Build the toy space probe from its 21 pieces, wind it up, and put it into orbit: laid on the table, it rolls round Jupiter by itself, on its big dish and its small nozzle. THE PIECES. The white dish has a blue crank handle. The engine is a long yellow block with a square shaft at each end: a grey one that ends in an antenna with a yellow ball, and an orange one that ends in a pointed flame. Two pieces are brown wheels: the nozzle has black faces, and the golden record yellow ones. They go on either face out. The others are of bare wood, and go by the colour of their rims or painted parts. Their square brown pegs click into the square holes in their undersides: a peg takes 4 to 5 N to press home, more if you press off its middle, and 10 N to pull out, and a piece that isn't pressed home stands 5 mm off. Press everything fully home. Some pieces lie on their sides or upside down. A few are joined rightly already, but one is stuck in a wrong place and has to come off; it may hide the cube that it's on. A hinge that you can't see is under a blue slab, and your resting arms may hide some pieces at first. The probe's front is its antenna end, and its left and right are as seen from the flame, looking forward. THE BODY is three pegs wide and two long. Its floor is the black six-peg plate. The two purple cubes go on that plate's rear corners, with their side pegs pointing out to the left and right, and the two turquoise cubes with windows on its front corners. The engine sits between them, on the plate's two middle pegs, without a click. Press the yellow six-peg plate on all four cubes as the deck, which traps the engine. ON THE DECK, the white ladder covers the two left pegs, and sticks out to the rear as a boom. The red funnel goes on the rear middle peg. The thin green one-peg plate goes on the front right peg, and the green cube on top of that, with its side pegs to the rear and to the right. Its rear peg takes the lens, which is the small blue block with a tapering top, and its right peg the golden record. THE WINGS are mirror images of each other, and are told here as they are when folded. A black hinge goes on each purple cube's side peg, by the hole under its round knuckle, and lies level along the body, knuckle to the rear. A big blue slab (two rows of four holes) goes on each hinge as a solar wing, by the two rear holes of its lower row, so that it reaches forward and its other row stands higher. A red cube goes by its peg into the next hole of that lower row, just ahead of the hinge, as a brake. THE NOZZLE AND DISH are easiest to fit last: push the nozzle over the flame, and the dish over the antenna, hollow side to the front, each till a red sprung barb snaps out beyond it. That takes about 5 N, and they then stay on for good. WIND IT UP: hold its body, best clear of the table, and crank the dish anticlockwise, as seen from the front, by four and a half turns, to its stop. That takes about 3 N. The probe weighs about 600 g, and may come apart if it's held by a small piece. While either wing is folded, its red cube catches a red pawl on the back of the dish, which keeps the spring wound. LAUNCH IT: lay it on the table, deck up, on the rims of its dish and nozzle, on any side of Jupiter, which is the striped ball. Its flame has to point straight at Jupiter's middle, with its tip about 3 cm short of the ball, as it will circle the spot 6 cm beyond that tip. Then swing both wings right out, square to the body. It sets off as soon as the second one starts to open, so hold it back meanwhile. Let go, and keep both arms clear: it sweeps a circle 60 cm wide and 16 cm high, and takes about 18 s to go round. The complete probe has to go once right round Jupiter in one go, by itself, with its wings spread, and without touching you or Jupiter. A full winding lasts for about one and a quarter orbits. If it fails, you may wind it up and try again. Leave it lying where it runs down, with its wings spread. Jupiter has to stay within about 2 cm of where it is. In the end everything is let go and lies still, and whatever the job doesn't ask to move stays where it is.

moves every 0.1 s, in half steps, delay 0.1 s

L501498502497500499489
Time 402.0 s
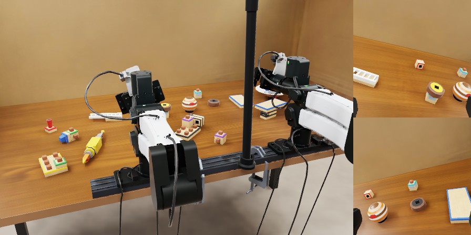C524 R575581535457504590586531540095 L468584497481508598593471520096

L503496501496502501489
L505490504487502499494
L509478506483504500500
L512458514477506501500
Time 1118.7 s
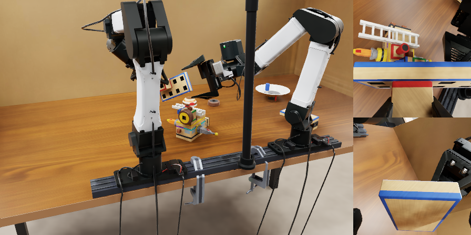C524 R509576495412513455469412537095 L490578497566570528572452450031

R478502510496508498500
R478504510496508498500
R475500510498508497500
R478500510498508497500
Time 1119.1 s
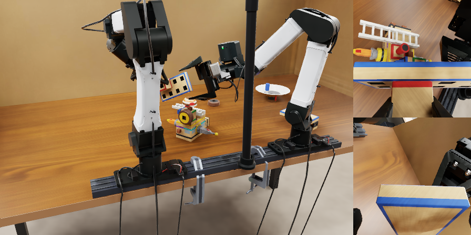C524 R507577494412513455469413537095 L490578497566570528572452450031

R480498513499508498500
R481496515497508499500
R484494516497508499500
R486494515499508498500
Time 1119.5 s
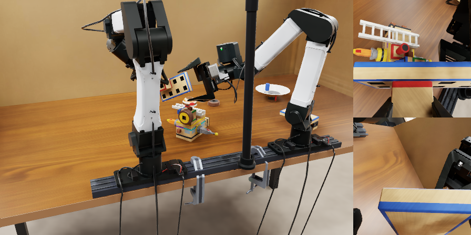C524 R506578493412513455468413538095 L490578497566570528572452450031

R486494515499506498500
R486492515500506500500
R486492515500506500500
R487492516500506500500
R486492515500506500500
R486492515500506500500
R486492515500506500500
R486492515500506500500
R486492515500506500500
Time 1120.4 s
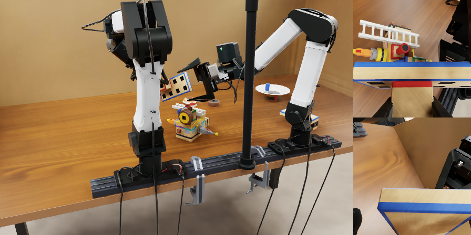C524 R506578493411513456468413538095 L490578497566570528572452450031

R489494512
R494498509
R498500504
hold
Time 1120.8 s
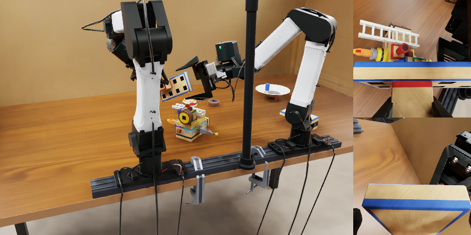C524 R504577495410513457469413538095 L490578497566570528572452450031

hold
R499500503499502498460
R499500503499500498460
R499498503500500500460
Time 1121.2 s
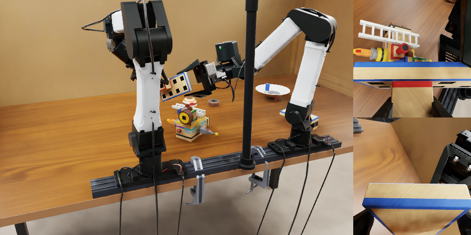C524 R504577495410513458469413539075 L490578497566570528572452450031

R499498503501500502460
R499498503501500502460
R499498503500500500460
hold
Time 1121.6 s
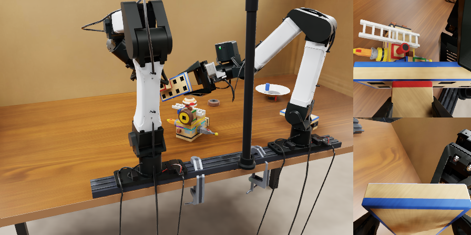C524 R504577495410514458468414539064 L490578497566570527572452450031

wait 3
L500500500500500500521
L500500500500500500521
L500500500500500500518
hold
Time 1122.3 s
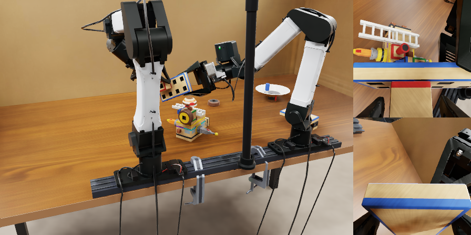C524 R504577495411514458468414539064 L490578497566570528572452450050

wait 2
L497498499
L496494501
L489484502
L483474504
L473460511
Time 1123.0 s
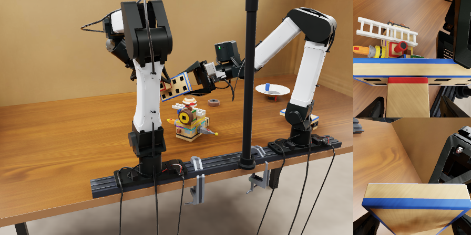C524 R504577495411514458468414539064 L490578496567570527571450451050

L469454514505502504500
L470458516505502504500
L471464515505502504500
L477476513
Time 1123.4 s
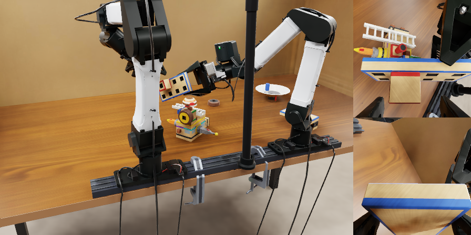C524 R504577495411514458468414539064 L486570496567569528572451451050

L483486511
L488492511
L491496508
L491498508
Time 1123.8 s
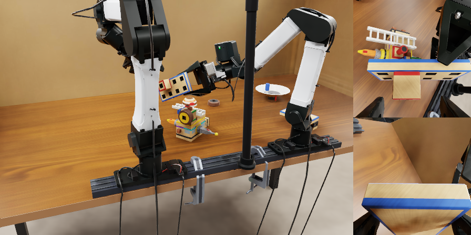C524 R504577495411514458468414539064 L485568497566569528572452450050

L491498508
L493498507
L491498508
L491498508
L493498507
L493498507
L493498507
L493498507
L493498507
L492498506
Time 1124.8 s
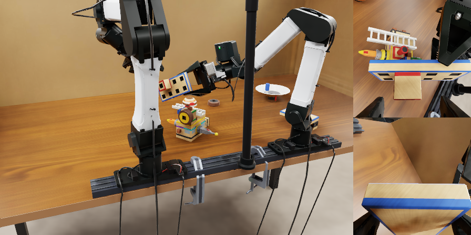C524 R504577495411514458468414539064 L484568497566569528572452450050

L495500503
L496500501
hold
hold
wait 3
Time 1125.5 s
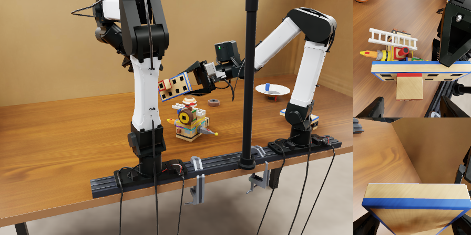C524 R504577495411514458468414539064 L484567498566569528572452450050

hold
hold
hold
R499500506500502500490 L501496502503500501523
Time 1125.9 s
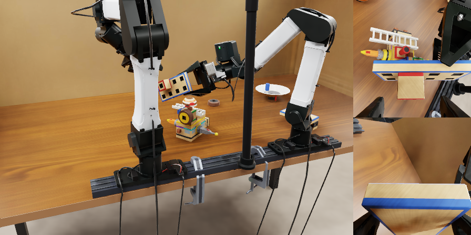C524 R504577495411514457468414539064 L484568498566570528572452450050

R500500510498506501490 L501490502504500502523
R499500530498512497490 L504472502512500507511
R499502549494518492490 L508454502518498509500
R501504577491530487490 L517432496527498511500
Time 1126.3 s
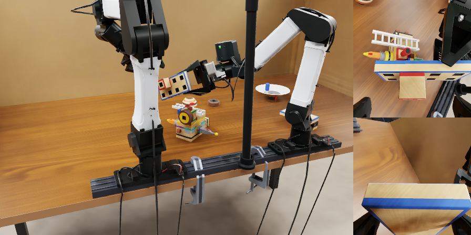C524 R504577496410514459469413539064 L483566498565570530573455449072

R503500593491536487490 L522414493533496514500
R502502578492532488490 L522430493527498511500
R505500579492534491490 L531432489524498508500
R510504583489536488490 L534430486524500508500
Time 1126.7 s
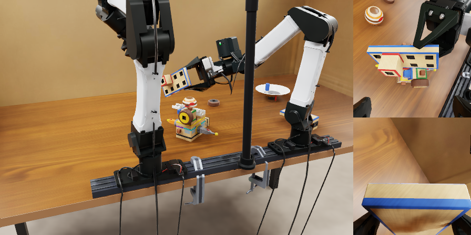C524 R505576507406517470470416546064 L484554498558570542577470444072

R511504584488536486490 L535428484524498508500
R516502588489536488490 L540422480528498510500
R520500590490538490490 L543422478528498510500
R522502586490536490490 L539430479526498509500
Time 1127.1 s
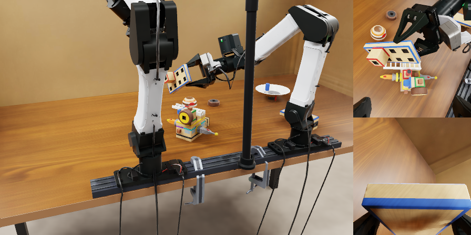C524 R507577519404522484473420554064 L489543495554566552578483440072

R528504587489538488490 L541440482520496508500
R533504591488540486490 L543450488514496507500
R532502582489536488490 L535464491511494505500
R535500583490538490490 L531482506502490503500
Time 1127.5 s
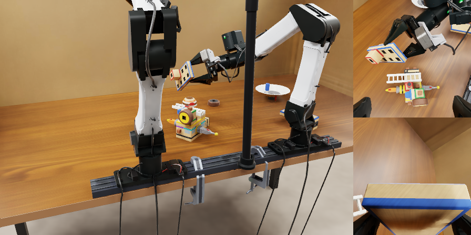C524 R511577531404528498477425562064 L496533493552562560577497437072

R540500584489538491490 L531496520497488502500
R540502577489536491490 L526502524493486500500
R542502573489536491490 L524526535487484502500
R544502569489534491490 L526546545481484504500
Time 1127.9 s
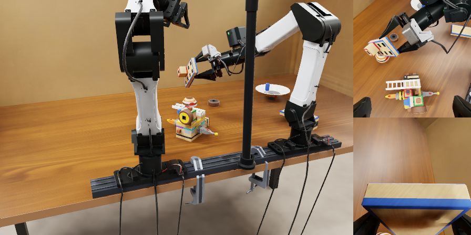C524 R516577542406532512484429568064 L502531496550562561578500437072

R545502566490534492490 L525560548477484506500
R539500558493530493490 L521580546471484507500
R535502548493526493490 L518588541473486511500
R534502542494524495490 L519590538473488511500
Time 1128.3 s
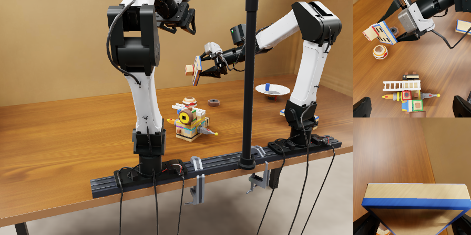C524 R522577550410536522490432572064 L506537502546568557580497439072

R529500536495520496490 L520594533473490514500
R524502528495516496490 L519598528474490515500
R517500522495514496490 L517600522474492515500
R514500517496512498490 L513600515475492517500
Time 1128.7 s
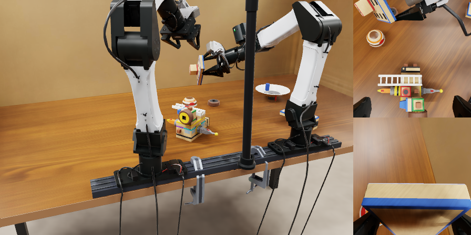C524 R525577554412539528494433574064 L510552509539579547582494443072

R512500514497510499490 L512602511475494520500
R512500514497510499490 L513602508475496520500
R511502512497508499490 L509604503476496521500
R511500512497508499490 L507604496476498521500
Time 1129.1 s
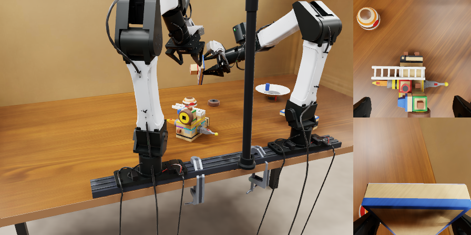C524 R526577554413540529494434575064 L512566511531588536583494444072

R511500512497508499490 L504604492476498521500
R510500510497508499490 L501602487476500521500
R510500510497508499490 L498604482474500522500
R510500510497508499490 L497600478477500523500
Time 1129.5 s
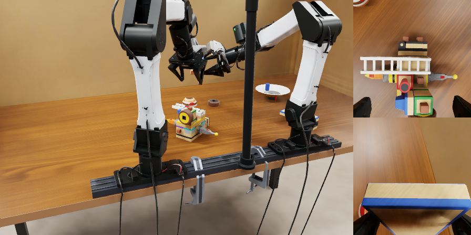C524 R526577555413540529495434575064 L513581510522595524583495444072

R510500510497508499490 L495596475477502523500
R510500510497508499490 L493586471479502522500
R508500509499506498490 L492576474482502520500
R504500507 L494562477487502516500
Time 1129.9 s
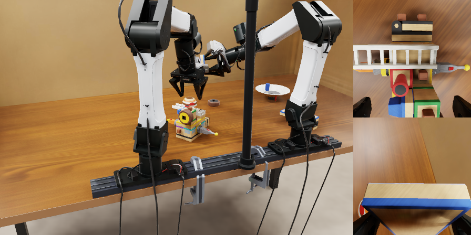C524 R526577555413540530496434575064 L512593508514598512582495443072

R502498503 L494552477488502515500
L494546477490502514500
L495542479491502511500
L494538480492502510500
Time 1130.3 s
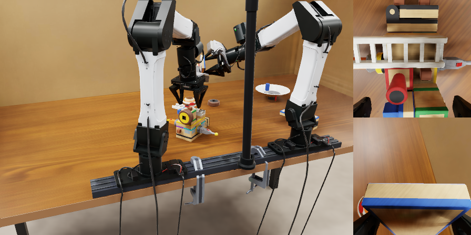C524 R527578556414540531496434575064 L511600505508600505582496442072

L495536482492502510500
L498532482494500509500
L498532482494502509500
L496532481492502510500
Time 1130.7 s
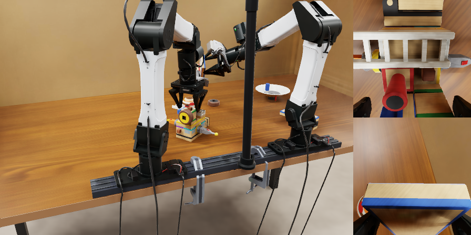C524 R527577556414540531497434575064 L510603504505600502582497442072

L496530481494502509500
L498524482496502508500
L500520486497500507500
L499518488
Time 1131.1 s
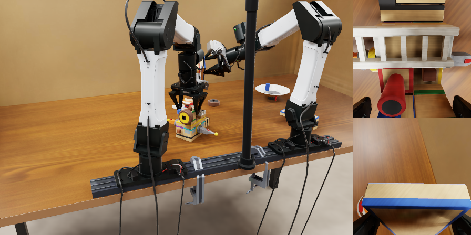C524 R527577556414540531497434575063 L510605503504600500581497442072

L501518487
L499518488
L501518487
L501518487
L499518488
L499516488
L499518488
L499518488
L499518488
L499518488
L499520488
L499520488
L497526492
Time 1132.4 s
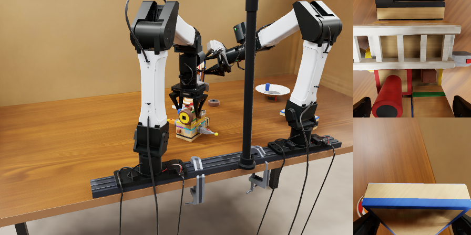C524 R527577556414540531497434575063 L510606503502600500581498441072

L498530494
L497528492
L498524494
L499520496
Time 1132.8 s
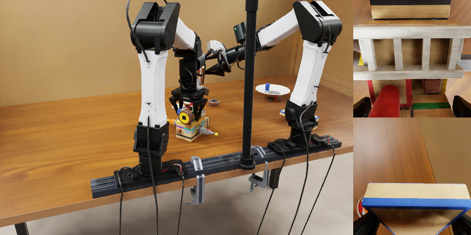C524 R527577556414540531497434575063 L510610503502600500581498441072

L499522496
L498522494
L498520494
L498518494
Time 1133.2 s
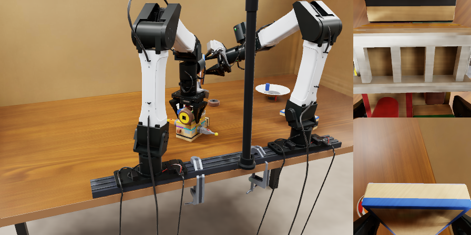C524 R527577556414540531497434575063 L510613503502600500581498441072

L498512494
L498508494
L499506496
L499506496
